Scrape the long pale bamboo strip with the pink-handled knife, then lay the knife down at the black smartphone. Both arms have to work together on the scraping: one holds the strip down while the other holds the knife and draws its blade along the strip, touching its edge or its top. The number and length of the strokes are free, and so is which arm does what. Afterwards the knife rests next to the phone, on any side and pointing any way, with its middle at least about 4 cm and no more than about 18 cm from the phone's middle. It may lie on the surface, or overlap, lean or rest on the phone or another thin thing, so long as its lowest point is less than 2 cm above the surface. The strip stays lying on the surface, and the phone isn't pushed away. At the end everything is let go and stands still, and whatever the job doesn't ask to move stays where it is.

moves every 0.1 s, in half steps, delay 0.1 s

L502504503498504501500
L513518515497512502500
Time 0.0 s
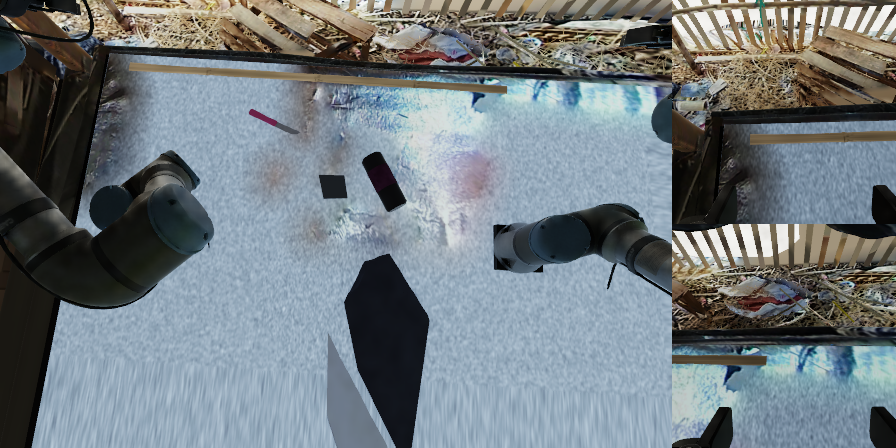C580 R656667375501586550600502496088 L355668394503586550600501492088

L529538531492526506500
L547562548490542510500
L568586557487556513500
L593608562486568515500
L622626562482576517500
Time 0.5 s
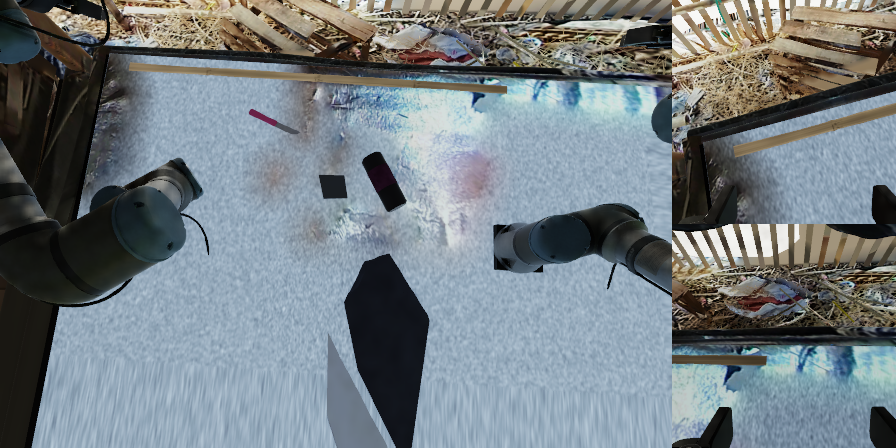C580 R656667375501586550600502496088 L367682404511591541591507459088

L647644552482584520500
L672658535484590523500
L688670512484594523500
L698674485485596525500
L696676458485596525500
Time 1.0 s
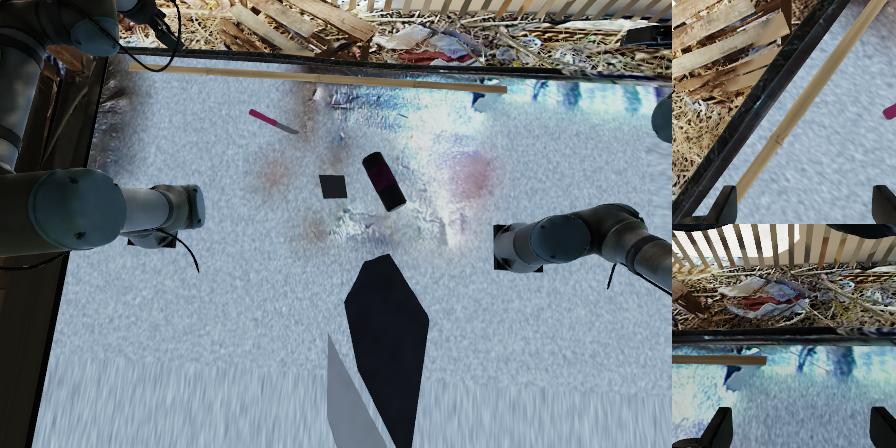C580 R656667375501586550600502496088 L405717411516597518541510409088

L688672432489594522500
L671664414489588522500
L649648403492580520500
L622630399494570519500
L594608407496558515500
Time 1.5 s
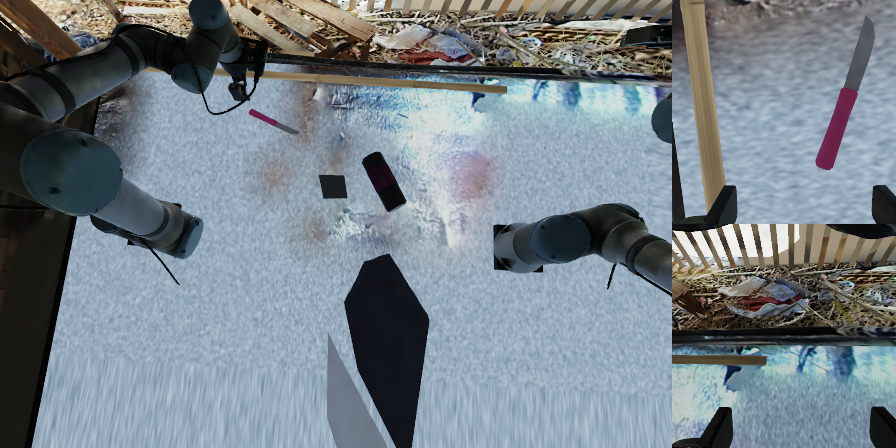C580 R656667375501586550600502496088 L442752392505600502475504403088

L567580425496544512500
L539550454497528507500
L517522479499512503500
L504506495
hold
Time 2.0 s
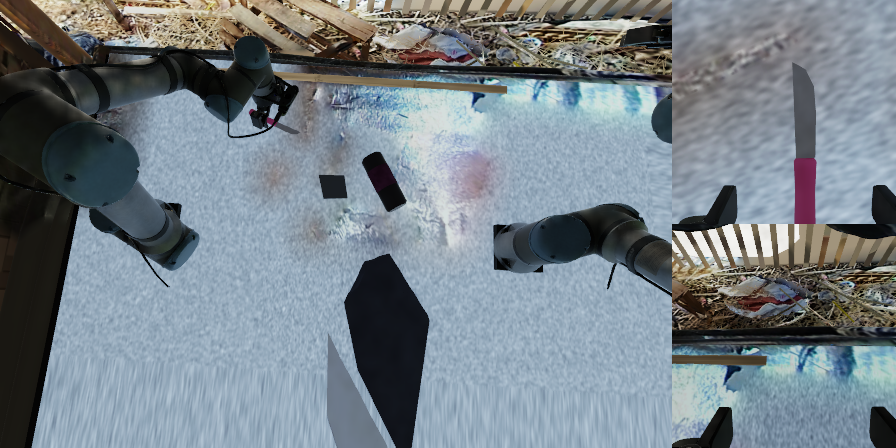C580 R656667375501586550600502496088 L451763382500600500455500411088

hold
hold
L494510499500500500468
L488522501500500500468
L486526500500500500468
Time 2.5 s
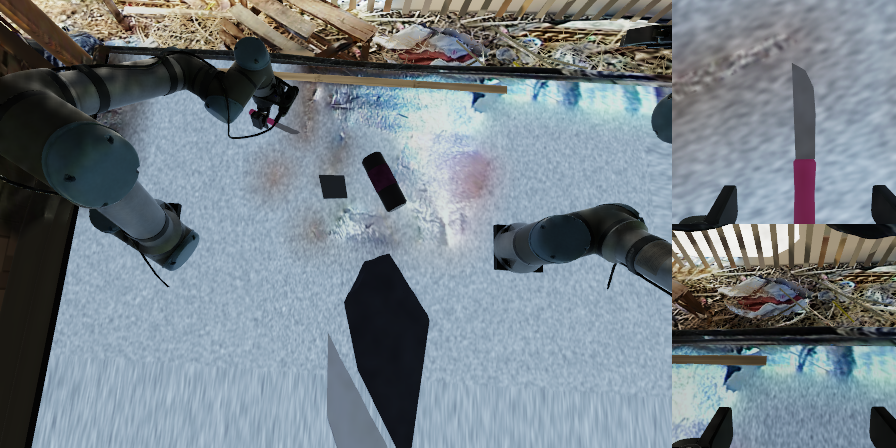C580 R656667375501586550600502496088 L450765382500600501455501411071

L491528501498500501473
L494530499498500501488
L496534501500500500489
L496530501
L497528499
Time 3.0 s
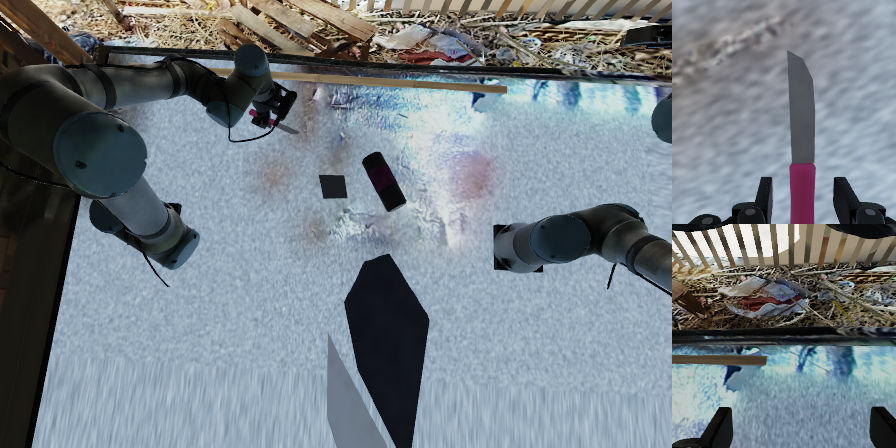C580 R656667375501586550600502496088 L448771382500600501455501411044

L499522498498500501492
L500516500498500501492
L500508500500500500460
L500504500500500500464
L500502500500500500465
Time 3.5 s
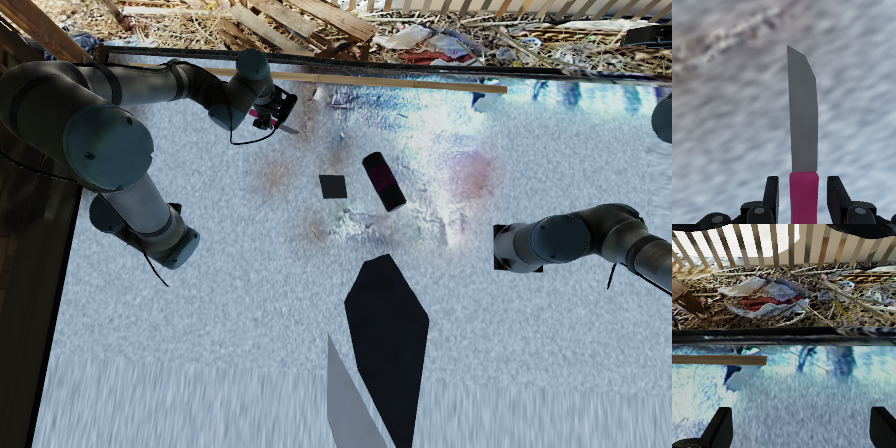C580 R656667375501586550600502496088 L448774382500600500455500411020

L500500500500500500481
L500500500500500500481
L500500500500500500481
hold
hold
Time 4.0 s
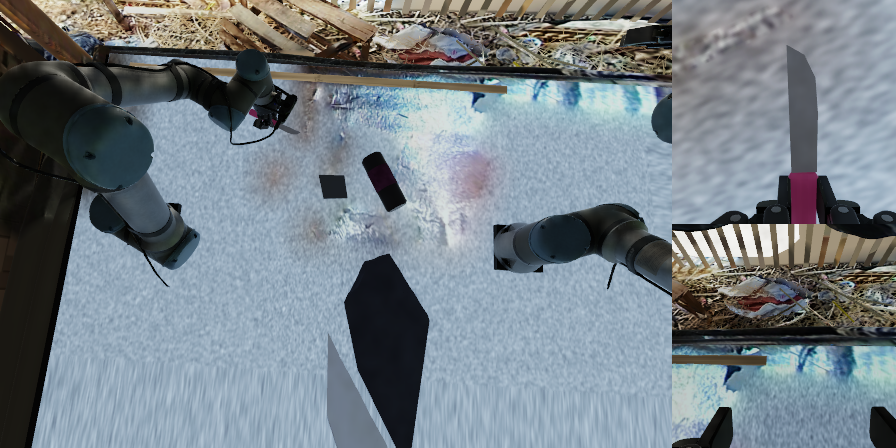C580 R656667375501586550600502496088 L448774382500600500455500411020

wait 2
L500484500
L500470500
L501444502
L501432502
L501422502
L500422500
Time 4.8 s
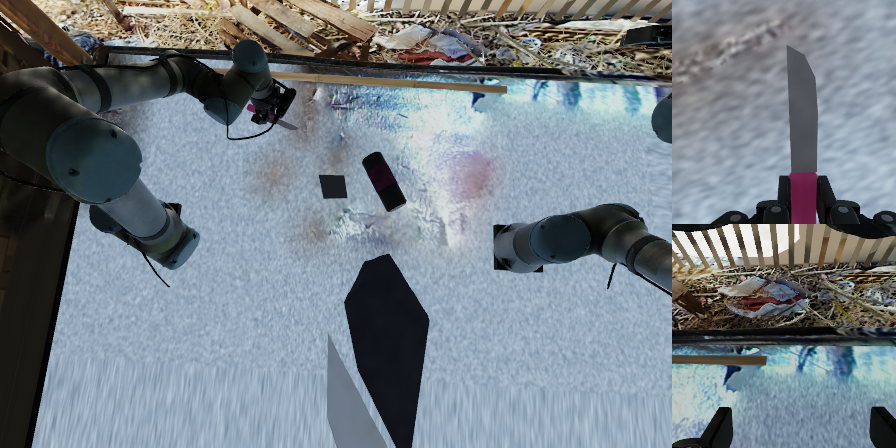C580 R656667375501586550600502496088 L448763382500600500455500411020

L500450500
L500476500
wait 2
R496506508
R484524530496500501500
R465554563489500502500
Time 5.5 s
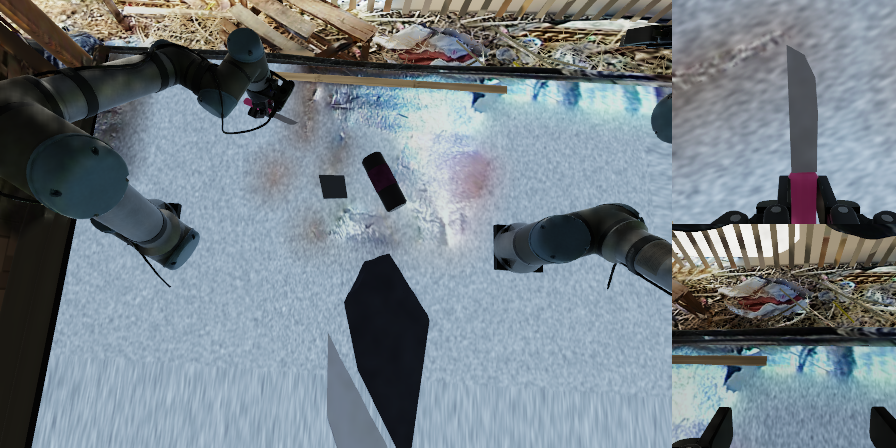C580 R655668377501586550600502496088 L448757382500600500455500411020

R448590594482500502500
R432622612478498503500
R418654621473498504500
R410684620471500503500
R405710609470500502500
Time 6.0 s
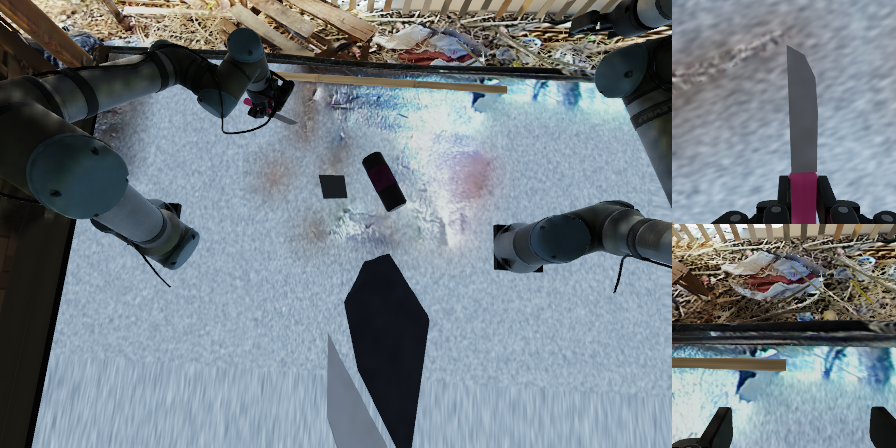C580 R640695401498594535600504496088 L448757382500600500455500411020

R407728591468500500500
R410738567468500500500
R418738544468502500500
R430728521472502498500
R445708504474502498500
